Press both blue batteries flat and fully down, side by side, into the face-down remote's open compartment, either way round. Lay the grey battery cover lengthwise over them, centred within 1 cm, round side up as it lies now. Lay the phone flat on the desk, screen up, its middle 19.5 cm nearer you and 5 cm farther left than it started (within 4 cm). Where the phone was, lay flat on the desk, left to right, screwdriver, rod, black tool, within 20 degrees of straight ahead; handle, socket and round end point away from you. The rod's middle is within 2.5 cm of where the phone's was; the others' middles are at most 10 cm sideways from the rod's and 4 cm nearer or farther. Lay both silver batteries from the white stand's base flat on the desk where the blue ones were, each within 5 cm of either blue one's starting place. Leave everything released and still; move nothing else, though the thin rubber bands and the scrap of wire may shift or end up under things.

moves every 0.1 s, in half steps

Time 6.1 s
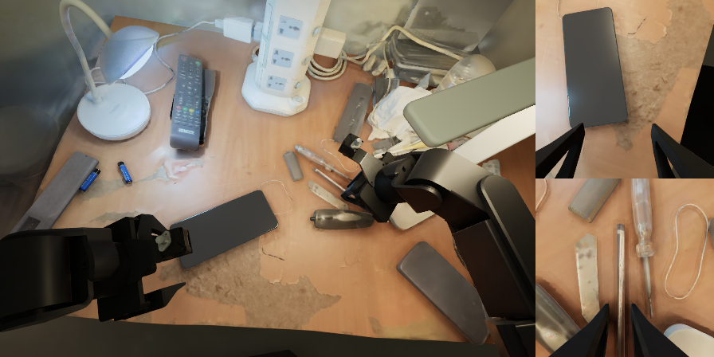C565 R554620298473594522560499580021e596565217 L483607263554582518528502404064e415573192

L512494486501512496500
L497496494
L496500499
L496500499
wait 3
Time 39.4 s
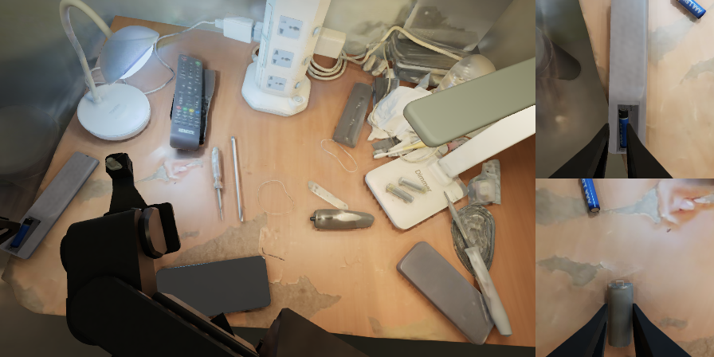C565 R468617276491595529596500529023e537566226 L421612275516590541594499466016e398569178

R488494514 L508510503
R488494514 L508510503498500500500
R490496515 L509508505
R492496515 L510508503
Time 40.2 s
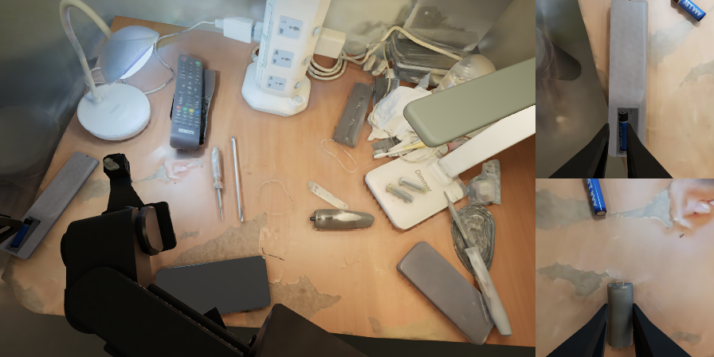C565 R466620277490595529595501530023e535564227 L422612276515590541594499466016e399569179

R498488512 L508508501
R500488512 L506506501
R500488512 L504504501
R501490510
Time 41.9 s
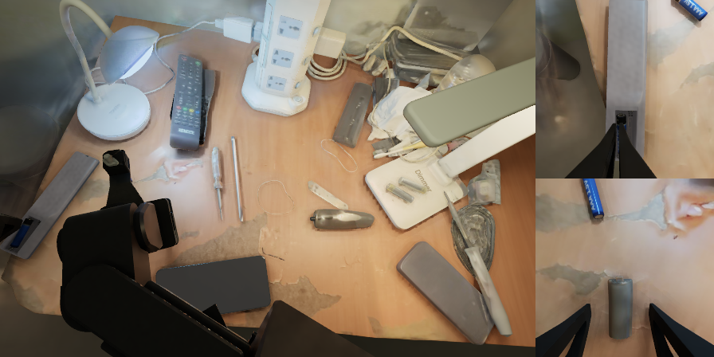C565 R466617278492595528596500529056e537563228 L422613276515590540594499467003e399569179

R521444511509490505500
R546452516513484510500e588494524
R579482515509488505500e605502516
R579494513508488503500
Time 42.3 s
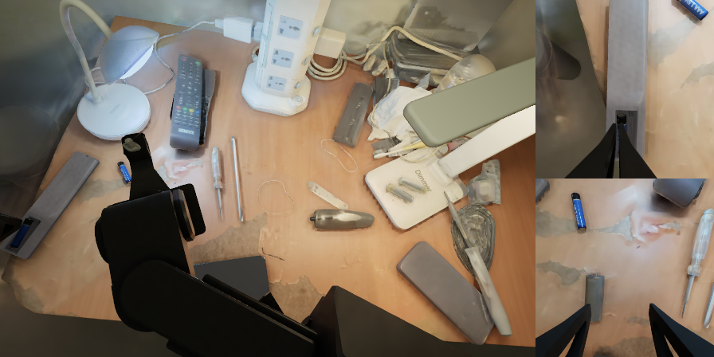C565 R477609282485593535593501537056e551562232 L422613276515590540594499467003e399569179

R564494505507486507500
R563498498505488507500
R571504500503490506500
R572502504503490506500
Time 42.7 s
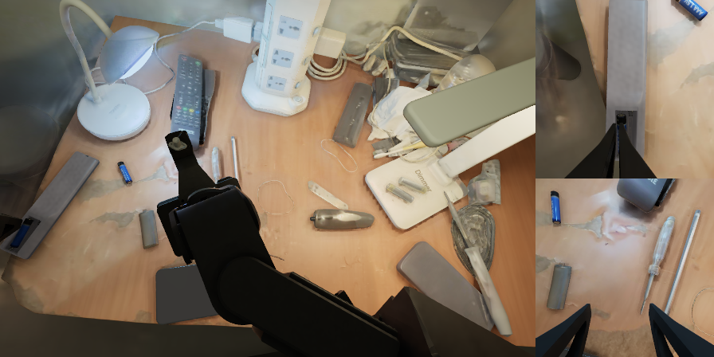C565 R489607284479590539589501546056e567562230 L422613276515590541594499466003e399569179

R574500504503492506500
R572500502503492506500
R572504502503490506500
R572504504503490506500
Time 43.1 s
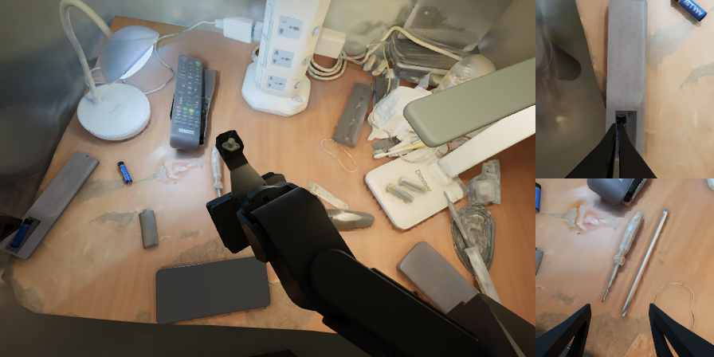C565 R501606286472587541585503552056e581562228 L422613276515590541594500466003e399569179

R576502504503492505500 L502506498
R576502504503492505500 L505512497
R574502504503492505500e565496467 L505512495
R576504506501492504500e561496466 L505512495
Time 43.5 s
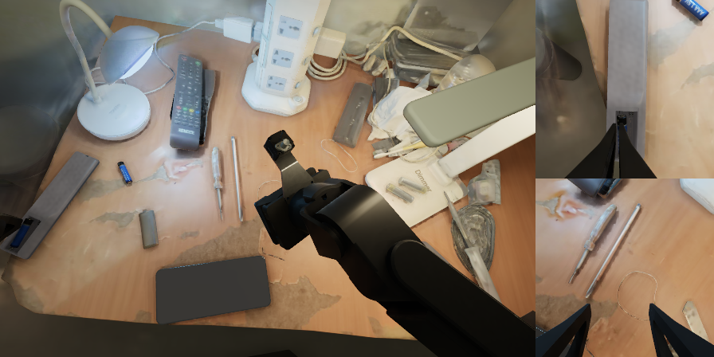C565 R517605288465584542580503560056e596559222 L422613276514590541594500466003e399569179

R574504506503494506500 L506520489
R580502509503494506500 L506530485
R582506507501494504500 L507538479
R585508512504494503500 L505538478
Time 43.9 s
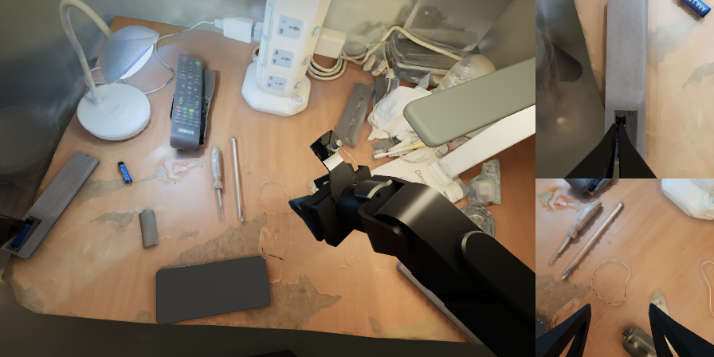C565 R530603290458580543574503567056e607555217 L423615276514589543594501466003e399570179

R583510509501494504500 L505544475
R587512510502496502500 L504550470492502497500
R589510512502496502500 L504546470492502499500
R587510510501496504500 L498546469490498499500
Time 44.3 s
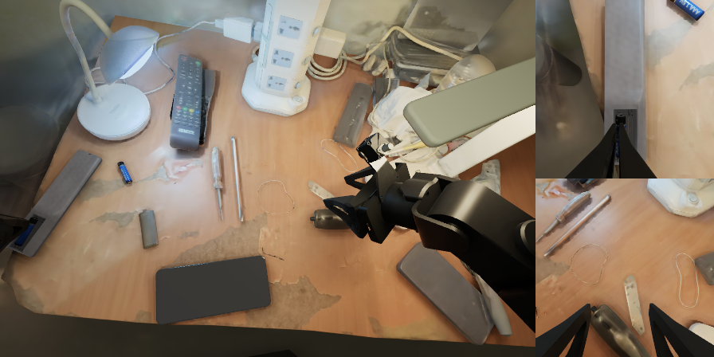C565 R542603292452577542568502573056e615550214 L424615276516588545594501465003e399570178

R589506514503498505500 L498546469488498498500
R589506516502498502500 L498546469488498498500
R589504516502496502500 L496526481488498500500
R588500520503496505500e518484488 L497506495488498500500
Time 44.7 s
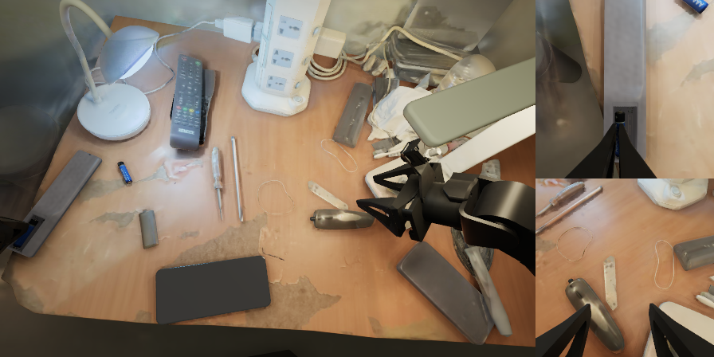C565 R557603293445573540561502579056e621545211 L423616275515590542594501465003e400570178

R592498521506498503500e515484490 L498484502494500497500
R590502520506500503500 L499464508
R565506513 L492466511
R556502516500502498500 L509468507
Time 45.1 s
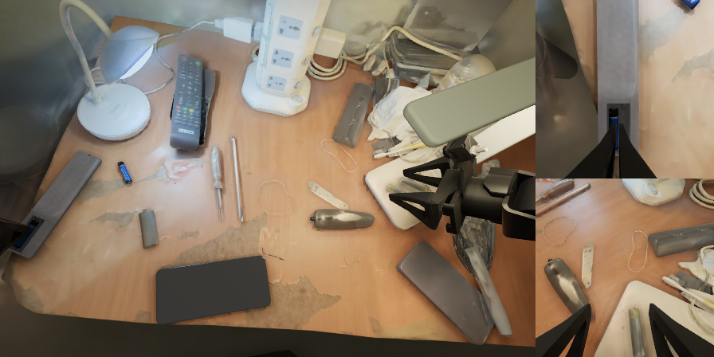C565 R570602296442570542560501580056e623542210 L425614274516591538593499464003e400570179

R545502508502496502500 L517476496
R555504512502500500500 L521482491
R550508507 L516496486
R538512505500502498500 L515504482
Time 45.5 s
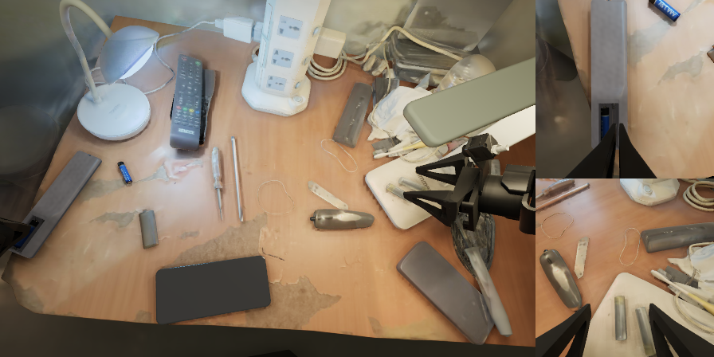C565 R576602297440568541556500583056e623540211 L428610273515590540594500465003e400570178

R525514505 L514502484
R520518505498502500500 L516500488
R516518504498500500500 L514500490
R510518503500498502500 L514500488e495498493
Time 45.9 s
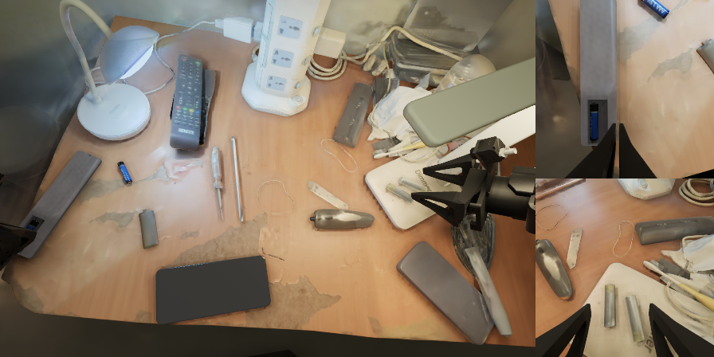C565 R581603298440568541556499583056e623539212 L430610271515590540594500465003e400572176

R505516505 L512500487e493496493
R506516503 L514504486
R504512503 L497504490
R500508502 L495508489
